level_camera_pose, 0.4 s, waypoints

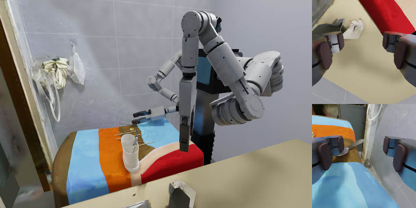R -197 591 1236, -97 24 -1, -3 -7 100, 101. L 132 372 565, 5 100 6, 37 -7 93, 102. Camera 631, 0 34 94, 100 0 0
R451648559403524499497493600101 L533593391505600506537493593102

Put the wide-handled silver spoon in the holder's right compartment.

R451651559403524497496494600101 L533593391505600506536493593101
